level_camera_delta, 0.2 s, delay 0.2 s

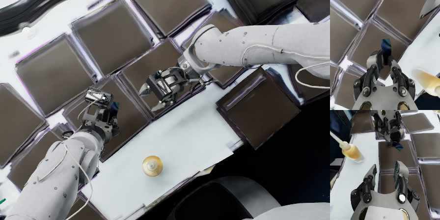R -50 831 205, -73 46 -51, -57 0 82, 49. L -161 860 165, 19 80 57, 96 -1 -29, 11. Camera 963, 0 98 21, 100 0 0

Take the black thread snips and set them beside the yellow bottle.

R500500500500500500501 L514491500501535501489
